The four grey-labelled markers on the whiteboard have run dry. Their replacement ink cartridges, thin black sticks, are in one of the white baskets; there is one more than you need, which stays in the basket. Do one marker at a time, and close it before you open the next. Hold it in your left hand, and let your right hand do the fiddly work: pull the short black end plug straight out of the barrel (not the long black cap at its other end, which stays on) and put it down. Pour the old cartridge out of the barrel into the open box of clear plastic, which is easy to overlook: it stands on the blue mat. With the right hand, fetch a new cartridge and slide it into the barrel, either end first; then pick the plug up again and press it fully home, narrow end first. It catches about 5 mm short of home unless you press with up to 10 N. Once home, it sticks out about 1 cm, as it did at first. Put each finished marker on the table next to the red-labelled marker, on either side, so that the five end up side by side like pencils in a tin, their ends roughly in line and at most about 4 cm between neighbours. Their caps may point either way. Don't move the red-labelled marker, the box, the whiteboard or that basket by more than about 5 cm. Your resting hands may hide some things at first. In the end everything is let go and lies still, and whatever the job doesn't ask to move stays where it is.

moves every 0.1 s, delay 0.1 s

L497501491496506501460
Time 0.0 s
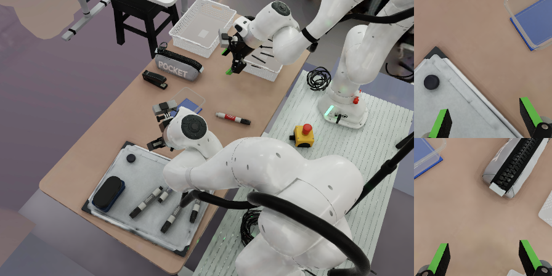C558 R515766502449585507483482597088e644654486 L459763408468586540587510548088e545654307

L494502481491512501460
L489502467486519501460
L488502460483526501463
L485504452481531499473
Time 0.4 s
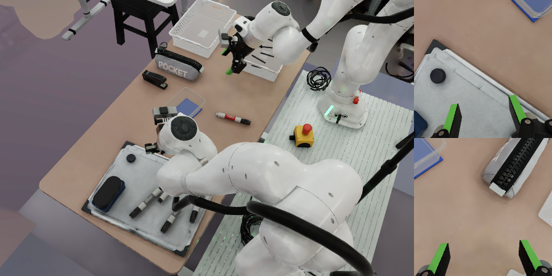C558 R515766502449585507483482597088e644654486 L455764396476592530596519519055e544654303

L484504450481533498483
L483504449482534497493
L484505450483535496500
L485507454486532494500
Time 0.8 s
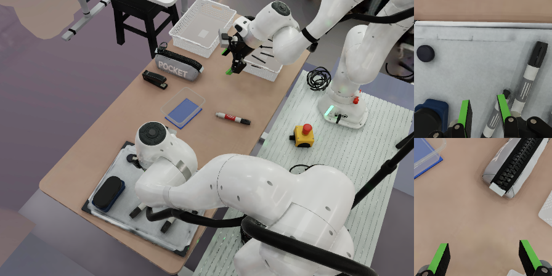C558 R515766502449585507483482597088e644654486 L448767371493599510590511458038e541654300

L485506460488529494500
L489504472492522495500
L492503479494515496500
L497501491497507498500
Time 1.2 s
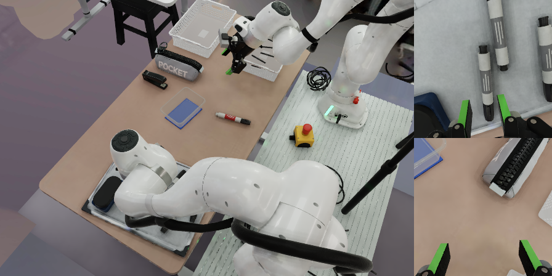C558 R515766502449585507483482597088e644654486 L444769360501600500575499434038e537654301

L499501498
hold
hold
hold
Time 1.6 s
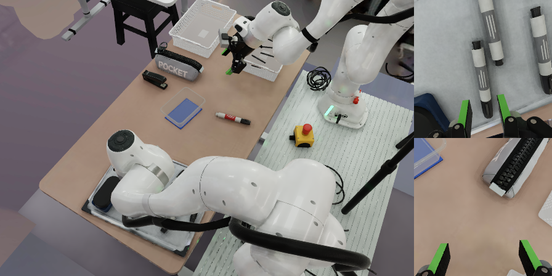C558 R515766502449585507483482597088e644654486 L444769360501600500574499433038e536654303

hold
L499513499
L499526498
L498534499
L498530501
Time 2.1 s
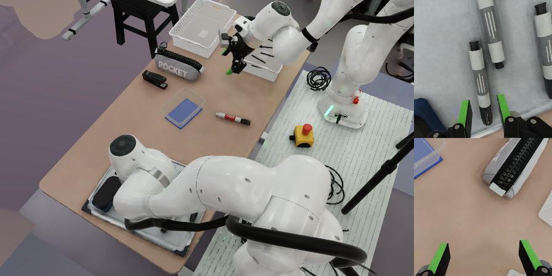C558 R515766502449585507483482597088e644654486 L444778359501600499574498433038e534654306

L498522501
L499519500
L500510501501501500462
L500503501501501500462
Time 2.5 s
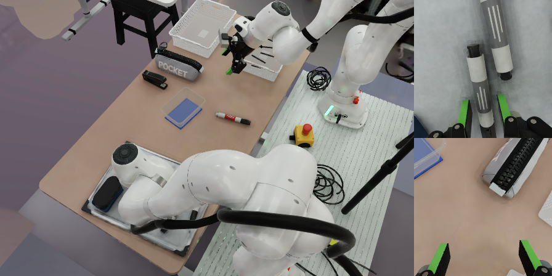C558 R515766502449585507483482597088e644654486 L443786359501600499574499433036e530655310

L500499501500500500465
L500499500500500499475
L500500501500500499482
L500500501500500500482
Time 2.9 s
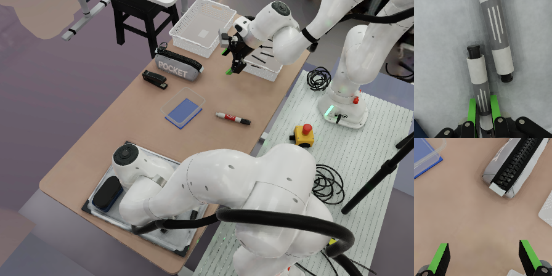C558 R515766502449585507483482597088e644654486 L443785359501600499574499433018e530655311

L500500500500500500482
L501488501
L502476502
L510462513
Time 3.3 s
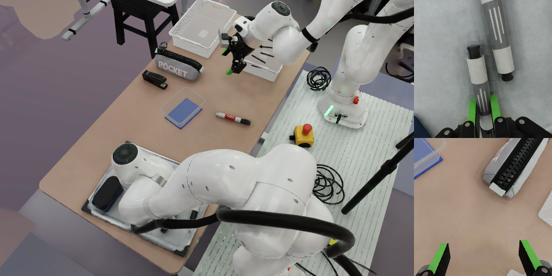C558 R515766502449585507483482597088e644654486 L443781360501600500574499433018e531655309

L517459522500499499490
R495496495504494500460 L526466538504493493490
R491493489508488500460 L531473546508488488490
R482487480515480499460 L535484554511485482490
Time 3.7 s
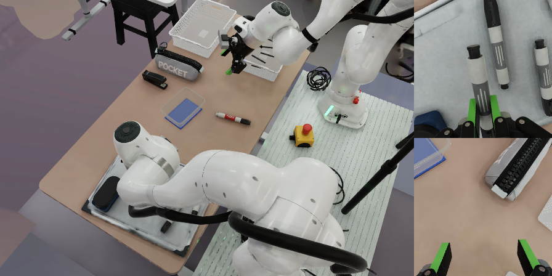C558 R514764499448585507474476594076e643654485 L453767374510599507580496440018e536654304

R477484476521473498461 L537490555511482479490
R470479470525468498470 L536494556510481476490
R469477468527465498479 L535492556509482476490
R468477467528465497489 L535491556508483475490
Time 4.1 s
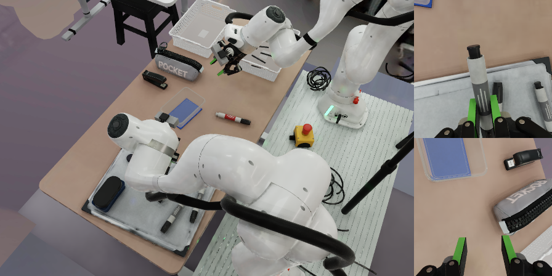C558 R503756487445583512436449557039e640654483 L469763397537589527589475462018e532655312

R468477468528466497500 L535491556508484474490
R467477468528466496500 L535492555506485473490
R467477467529465495500 L535491556505486472490
R470479466528468495500 L529492548503489476490
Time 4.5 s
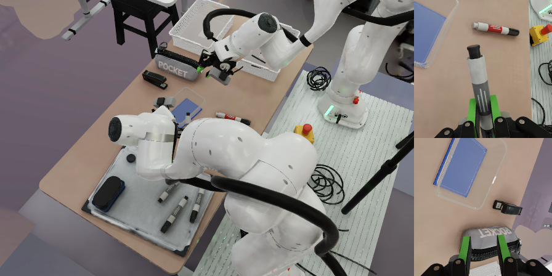C558 R490746472442580517419442491037e633655483 L485759420560566545579443479018e528656323

R472482466526471496500 L523494539503492480490
R484496467519479497500 L515494525502495486490
R493507468512488497500 L510496517501497491490
R503515473506495499500 L504498508500498496490
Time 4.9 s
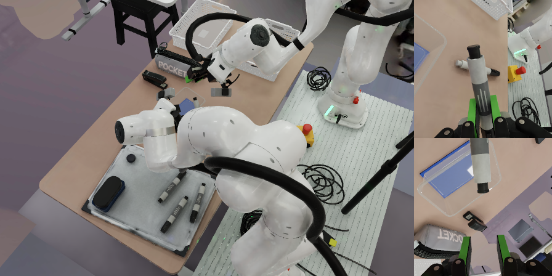C558 R483744458440577520426455450037e625656483 L492758432568551552567427484018e525659331

R505515477 L502498503
R503509489
R501503498
R499497502
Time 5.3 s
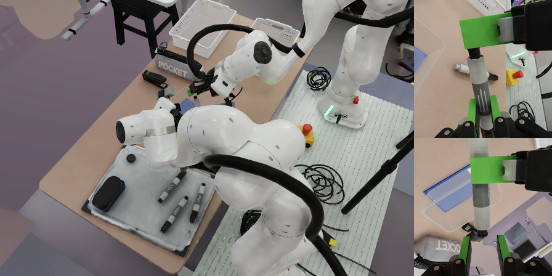C558 R484748452440577521426456449037e623657482 L492758433569550553566426484018e525659332

hold
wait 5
R503505495500500499500
R506509489500500498500
R504508490500500498464
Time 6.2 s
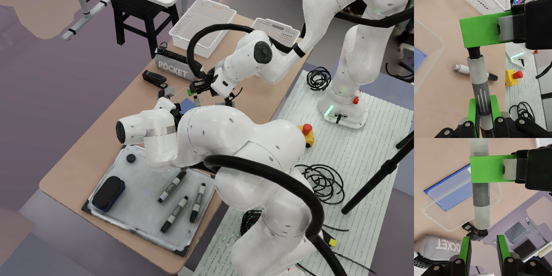C558 R486749450441578521426457449037e623657482 L492757433569550553566426484018e525659332

R500502497500500499464
R497499502499500500467
R498501500499500500476
R497499504500500500485
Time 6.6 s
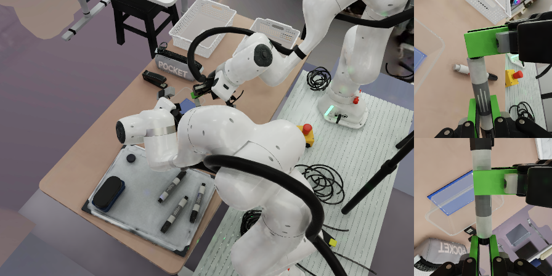C558 R486749449441578521425457449013e622657482 L492758433569550553566426484018e525659332

R496496508500500500488
R494493514500500500488
R493492517500500500488
R496494526499500498490
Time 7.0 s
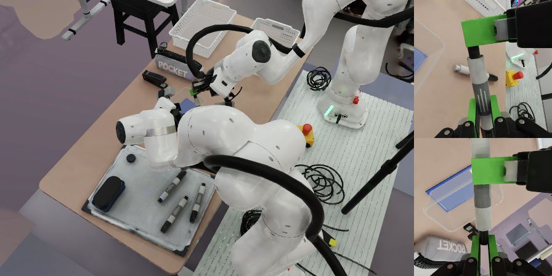C558 R484747455442579521425458449013e623657482 L492758433569550553566426484018e525659332

R499498531497501495490
R514515540493502487490
R527533540490503480490
R535543541489503477490
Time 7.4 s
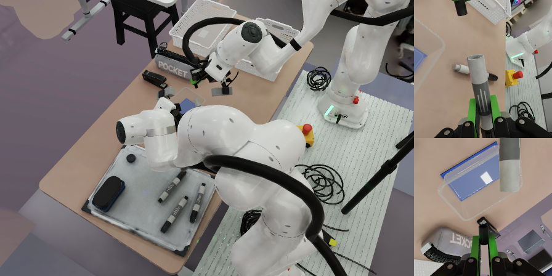C558 R489754470457589516416468455013e623657484 L492758433569550553566426484018e525659332

R532539542490504478490
R531539541491504477490
R529539539491504477490
R519535529493503483490
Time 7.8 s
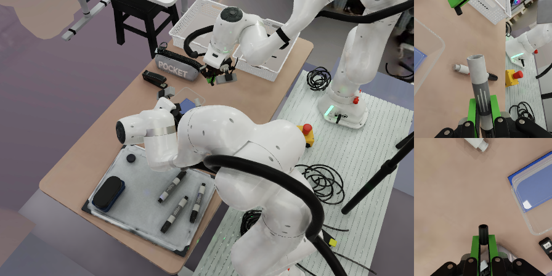C558 R504771487491599505407493464013e619658488 L492757433569550553566426484018e525659332

R512532520495502489490
R505530507498501496490
R501527502
R498522500
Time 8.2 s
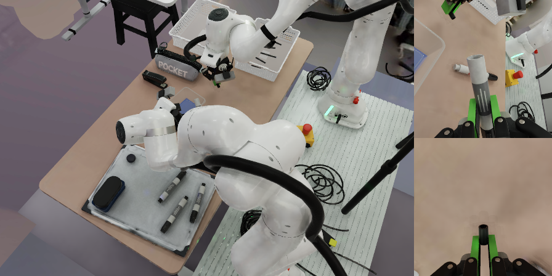C558 R508784492500600500406500466013e612661491 L492757433569550553566426484018e525659332

R499518501
R497508502500500500516
R498502502500500500516
R498499501501500500515
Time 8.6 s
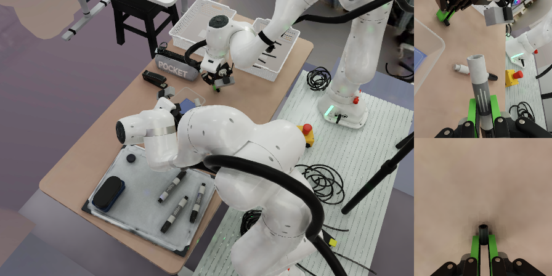C558 R507789492500600500406500465025e609662492 L492757433569550553566426484018e525659332

R499500501501500500507
hold
hold
hold
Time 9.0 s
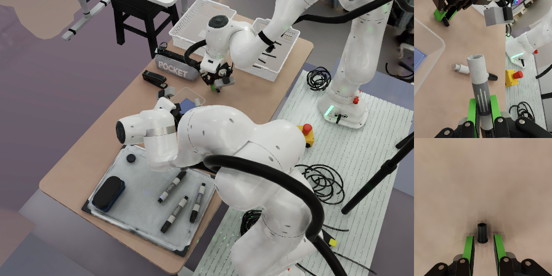C558 R507788493501600501406501466029e610661492 L492757433569550553566426484018e525659332

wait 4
R501485500 L496502502492500504490
R501470500 L492504503484499508490
R508447503499501500500 L486505507473497514490
R514437506499502499500 L484507506467495517490
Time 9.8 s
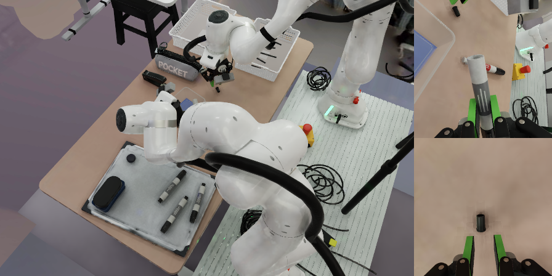C558 R507777493500600501406500466029e616659491 L489759434561567541573432502018e526660334

R529449517499520499500 L482508507463495517490
R539466524499537499500 L483508508462495514490
R544489528500543500494 L486508507465498506490
R542497524500544500494 L490504507468499499490
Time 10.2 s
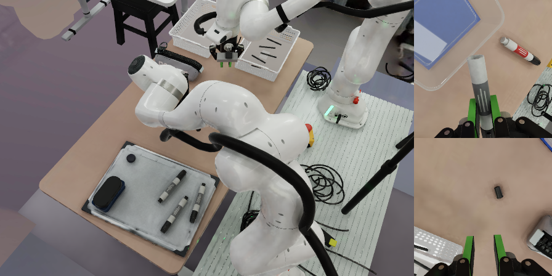C558 R523761504501600500402501520024e633655486 L483763436545589496583460539018e523669349

R541501523500544500500 L493501505471500492490
R540500525500544501500 L494500507472500490490
R541500525501544501500 L497498508477500491490
R541500523500544500500 L497497508481501493490
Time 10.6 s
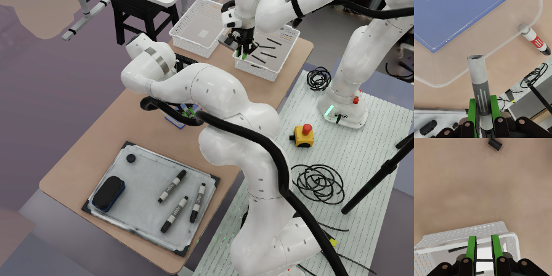C558 R538761513501600500431500572022e645654482 L482765438553578466579468552018e515685366

R541501524500545500500 L498496505491500496490
R541500525500545500500 L498497503
R541500524500544500500 L499496500
R540500523500544500500 L501497500
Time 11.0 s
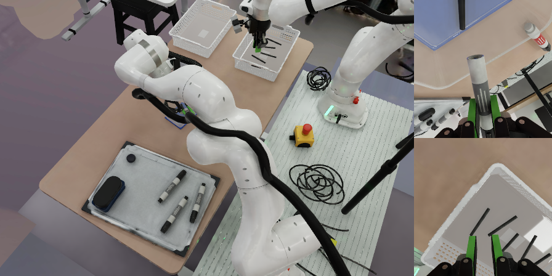C558 R556761526501600499501501600022e656656474 L481764439556573460578470554018e509698373

R543502527500540500500 L501502501
R546505528500536500500
R538508522500519500500
R528509516500504500500
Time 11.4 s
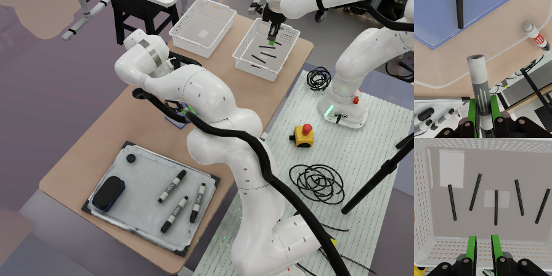C558 R572763536500600499540500591022e661658469 L481764439556573460578470554018e509697373

R512506507
R505502503
hold
hold
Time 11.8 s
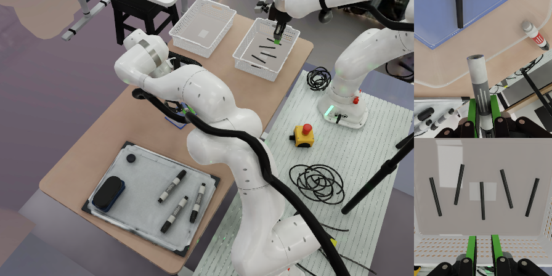C558 R575764538500600499540500592022e663659467 L481764439556573460578469554018e509697373

hold
hold
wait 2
R501514500
R501528500
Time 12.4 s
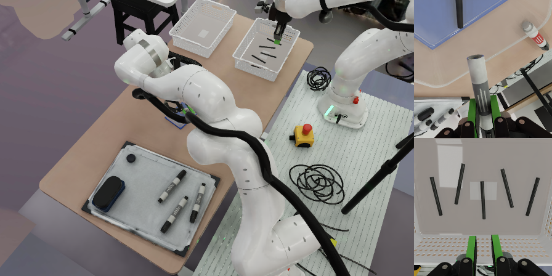C558 R575765537500600499541501591022e661659468 L481764439556573460578469554018e509697373

R501543501500499500500
R499546502
R498536501500499501500
R498526501
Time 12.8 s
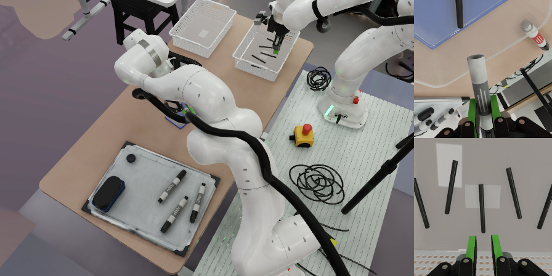C558 R576783537501600499540501592022e656656473 L481764439556573460578469554018e509697373

R498516500
R499514500
R498508500500499500478
R498503500500499500478
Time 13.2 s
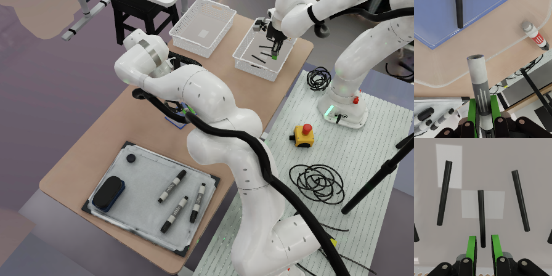C558 R576788538500600499539501592015e652655477 L481764439556573460578469554018e509697373

R499500500500500500481
R499500500500500500491
R500500500500500500494
R499500500500500500494
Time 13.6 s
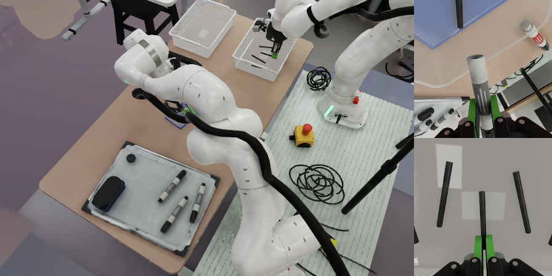C558 R576788538500600499539501592006e653655476 L481764439556573460578469554018e510694371

R499488500500500500494 L502499499506499500490
R499477499 L505498498513498499490
R498458497 L511496494523496498490
R496449495 L513496494527495497490
R497467496 L510501494519496498490
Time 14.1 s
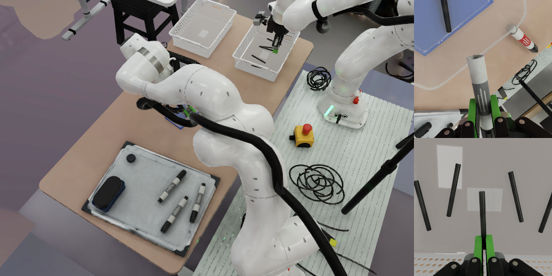C558 R574771536500600500539501592006e659658471 L484762438560579488574451545018e516678359

R489467491500494501494 L511500493523495498490
R491483494500494501494 L508501500518497499490
R483462488500492502494 L512498494527494499490
R469470478502476505494 L515494494536494498490
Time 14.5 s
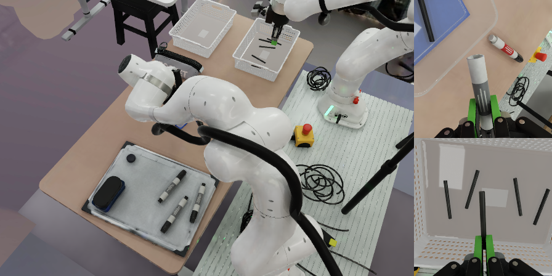C558 R570762534498600500530501595006e664659469 L488761437561578512572439532018e522665344

R448472465504463509494 L517494493542491497490
R443487459505460510494 L516497489535493498490
R444491465506460510494 L511496498529494499490
R443489466508461509494 L507497501520496499490
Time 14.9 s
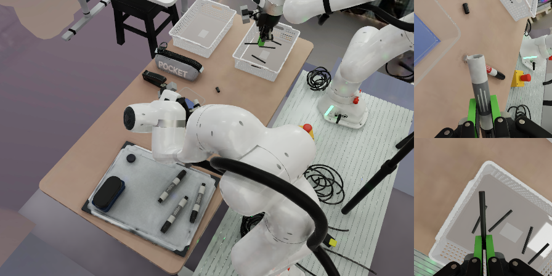C558 R547753518483599503472492596006e666658474 L494759434560558555568427503018e528657327

R443488464510460509494 L504498499514496499490
R443489464512461509494 L501497500507498499490
R443489465513461509494 L499498501
R442489465516461508494 L498499501
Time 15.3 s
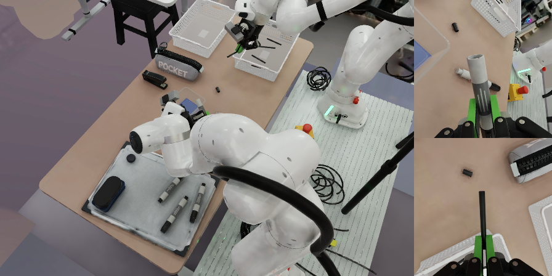C558 R520747500466594506421468552006e655655481 L495758433559550564567426496018e529656324

R442488466517462508494 L498499501
R443488466518464508494
R442488466519464508494 L498500501
R442488465522464507494
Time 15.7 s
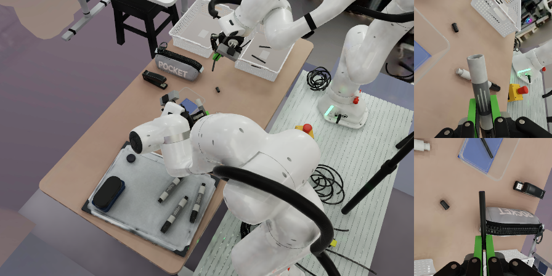C558 R500742487453588508412453499006e642654484 L495758433559550564567426496018e529656324

R441488464523465507494
R448490467522470507494
R455493469519474506494
R477501472513484504494
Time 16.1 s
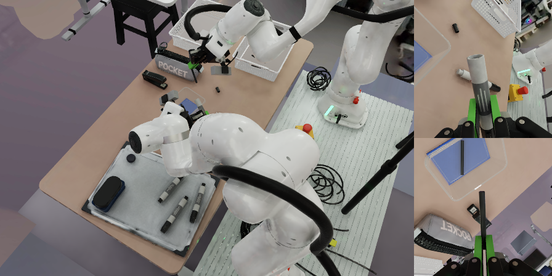C558 R478738472440580509430454445006e628656485 L495758434559550564567426496018e529656324

R493507472507492502494
R508511476504497501494
R511511480
R506507491
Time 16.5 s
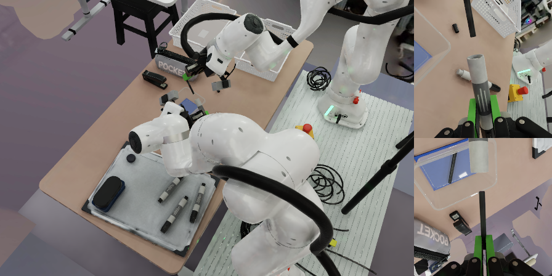C558 R478742461439578510435457437006e623657484 L495758434559550564567426496018e529656324

R502501498
R499498502
hold
hold
